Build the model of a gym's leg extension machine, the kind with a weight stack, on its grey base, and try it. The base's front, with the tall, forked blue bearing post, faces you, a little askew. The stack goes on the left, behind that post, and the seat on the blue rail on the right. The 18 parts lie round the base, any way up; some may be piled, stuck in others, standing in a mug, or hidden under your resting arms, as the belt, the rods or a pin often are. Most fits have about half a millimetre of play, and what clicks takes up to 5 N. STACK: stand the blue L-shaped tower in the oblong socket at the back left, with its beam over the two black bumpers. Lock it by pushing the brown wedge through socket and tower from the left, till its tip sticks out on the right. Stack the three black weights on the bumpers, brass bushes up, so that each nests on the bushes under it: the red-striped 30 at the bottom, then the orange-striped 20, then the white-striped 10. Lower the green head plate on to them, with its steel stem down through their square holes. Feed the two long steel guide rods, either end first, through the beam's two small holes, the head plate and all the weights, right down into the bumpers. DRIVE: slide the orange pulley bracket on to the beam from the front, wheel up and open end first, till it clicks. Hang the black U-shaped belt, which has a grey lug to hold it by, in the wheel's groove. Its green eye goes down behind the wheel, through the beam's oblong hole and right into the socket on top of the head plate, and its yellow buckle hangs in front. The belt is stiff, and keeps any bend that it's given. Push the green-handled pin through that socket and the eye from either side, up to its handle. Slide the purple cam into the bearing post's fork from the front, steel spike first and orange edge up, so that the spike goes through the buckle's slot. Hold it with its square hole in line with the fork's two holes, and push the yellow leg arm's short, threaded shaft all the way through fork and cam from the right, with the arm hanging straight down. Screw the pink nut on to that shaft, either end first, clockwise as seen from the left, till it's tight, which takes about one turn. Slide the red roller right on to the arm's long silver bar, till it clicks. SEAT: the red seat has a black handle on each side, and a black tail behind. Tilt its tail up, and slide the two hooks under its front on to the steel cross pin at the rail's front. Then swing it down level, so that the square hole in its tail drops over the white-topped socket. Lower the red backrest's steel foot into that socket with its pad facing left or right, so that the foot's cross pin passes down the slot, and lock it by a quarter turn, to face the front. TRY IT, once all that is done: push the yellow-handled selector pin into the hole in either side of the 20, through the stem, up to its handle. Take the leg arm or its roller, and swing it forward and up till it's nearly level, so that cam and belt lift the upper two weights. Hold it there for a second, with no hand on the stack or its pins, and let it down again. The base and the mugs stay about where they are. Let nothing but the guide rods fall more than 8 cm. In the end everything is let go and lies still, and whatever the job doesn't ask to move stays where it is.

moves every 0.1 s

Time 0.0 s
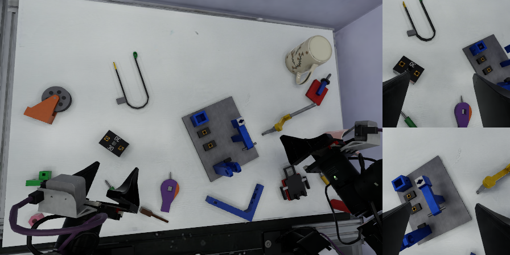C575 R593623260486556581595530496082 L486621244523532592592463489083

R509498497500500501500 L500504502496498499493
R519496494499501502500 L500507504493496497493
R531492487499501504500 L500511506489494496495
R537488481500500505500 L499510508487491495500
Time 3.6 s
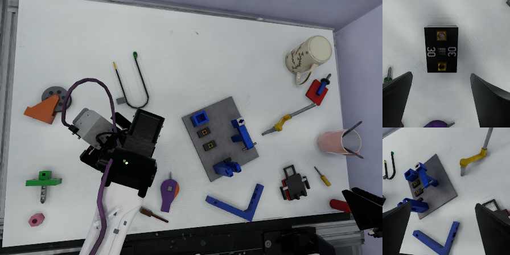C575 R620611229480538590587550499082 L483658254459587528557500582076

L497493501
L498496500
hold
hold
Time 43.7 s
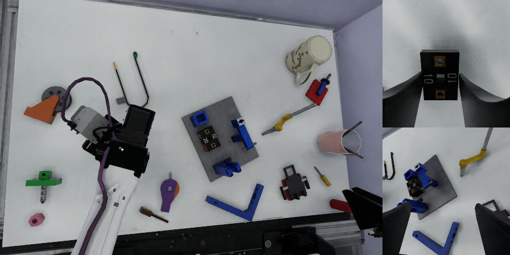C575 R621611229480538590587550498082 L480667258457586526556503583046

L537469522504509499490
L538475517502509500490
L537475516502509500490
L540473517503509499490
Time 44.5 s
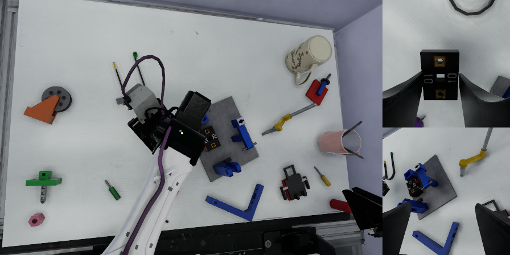C575 R621611229480538590587550498082 L506660267463586535572503569046

L545475506503509499490
L545475505503509498490
L545475501504510498490
L545476499504510498490
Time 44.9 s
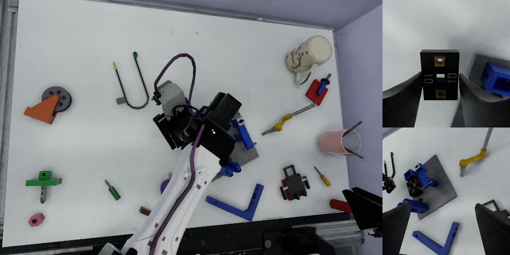C575 R621611229480538590587550498082 L521657268467586538579503561046

L545476498503510498490
L546477496503509498490
L546478493503509498490
L543479491503509498490
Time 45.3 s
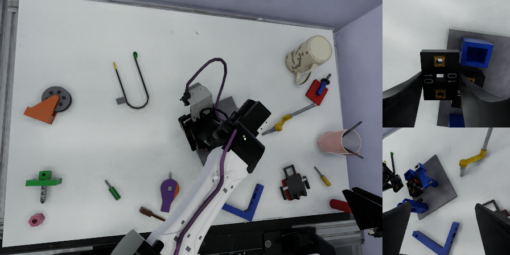C575 R621611229480538590587550498082 L536656267471586542585503553046

L539480489503509498490
L533481490503507498490
L526481492503506498490
L518481496503504498490
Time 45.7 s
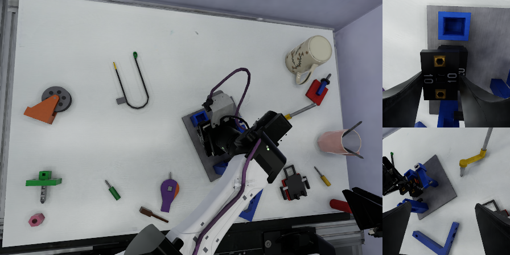C575 R621611229480538590587550498082 L546656263474586543589504546046

L512486499504503497490
L508489500504502497490
L507492501504501497490
L506493501504501497490
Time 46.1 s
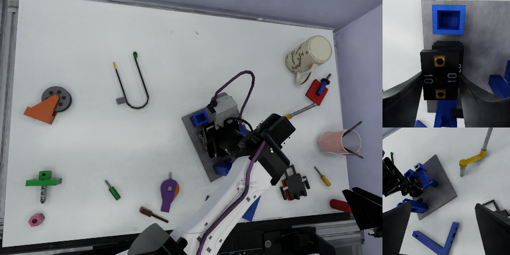C575 R621611229480538590587550498082 L547657262475587543589504544046

L506495502504501497490
L506497502504501497490
L506497503504501497490
L506497504504501496490
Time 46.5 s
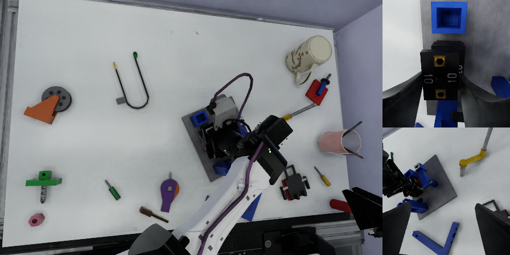C575 R621611229480538590587550498082 L547660262474587543590505544046

L506494504505501496490
L506491504505501496490
L506489504504501496490
L505488503504501496490
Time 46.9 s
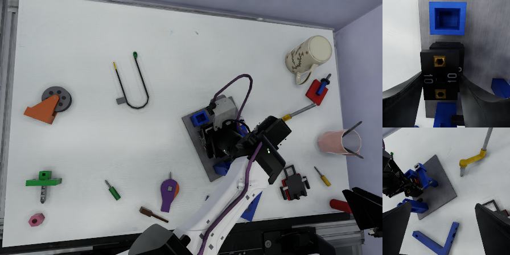C575 R621611229480538590587550498082 L548661262474586544590504544046

L505488503504501496490
L505488503504501496490
L505489503503501496490
L504489502503501497490
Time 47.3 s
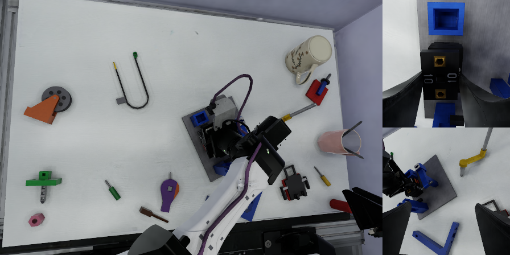C575 R621611229480538590587550498082 L548661263475586545590503544046

L504489502503501497490
L502489500
L501489500
L500490500
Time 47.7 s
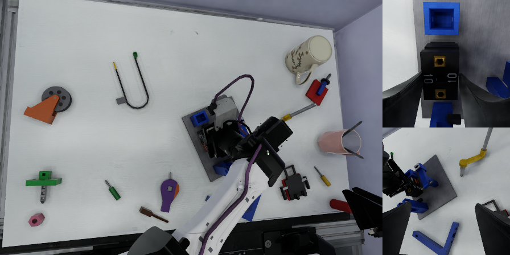C575 R621611229480538590587550498082 L549660263477586546590500544046

L499492500
L499495500
L499498500
hold
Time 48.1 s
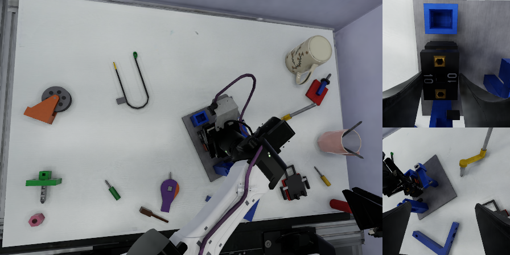C575 R621611229480538590587550498082 L549658263478585547590499544046

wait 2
L498503501
L498506502498500500490
L498507502
L499509502
L499510501
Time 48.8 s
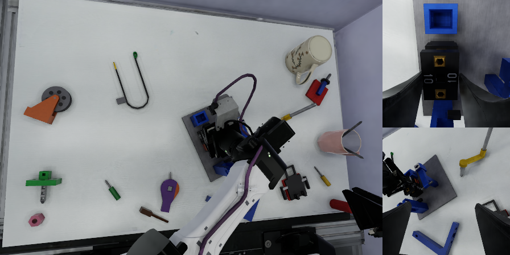C575 R621611229480538590587550498082 L549658263478585547590500543046

L500512501
L500513501
L501512501
L501512502
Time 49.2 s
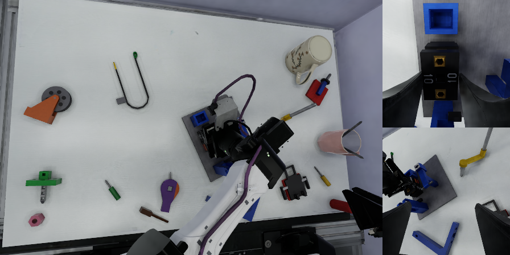C575 R621611229480538590587550498082 L549659263478585547590500543046

L501511501
L501511501
L500511501
L500511501
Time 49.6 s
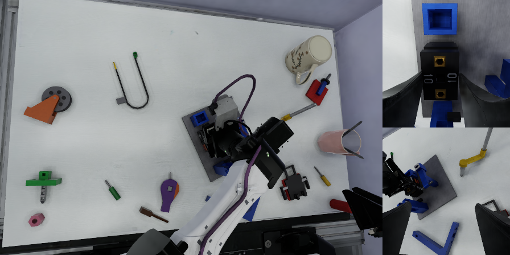C575 R621611229480538590587550498082 L549659263478585547590499543046

L500511501
L500509501
L500507501
L499507501
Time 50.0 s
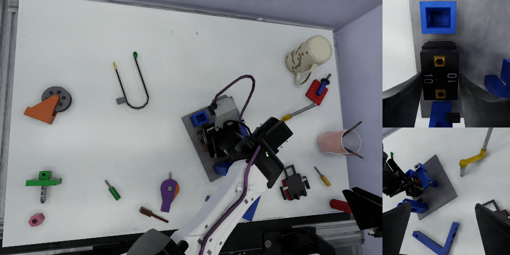C575 R621611229480538590587550498082 L550660263479586547591499542046

L498506501
L498506501
L498505501
L499504500
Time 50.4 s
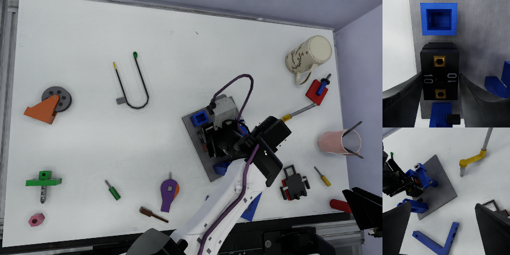C575 R621611229480538590587550498082 L549660263479586546590499543046

L500504500
L500503499
L500502500
hold
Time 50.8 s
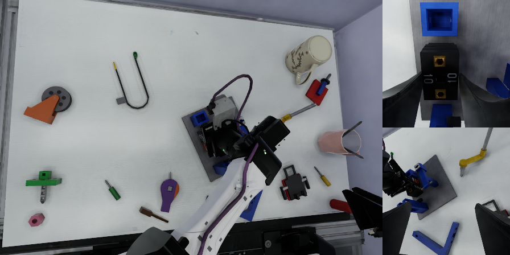C575 R621611229480538590587550498082 L549662263479586546590500543046

hold
L500500500500500500520
L500500500500500500520
L500500500500500500519
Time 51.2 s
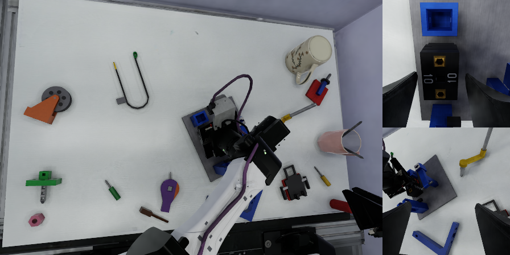C575 R621611229480538590587550498082 L549662263479586546590500543064

hold
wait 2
L502494496
L504489492
L505482489
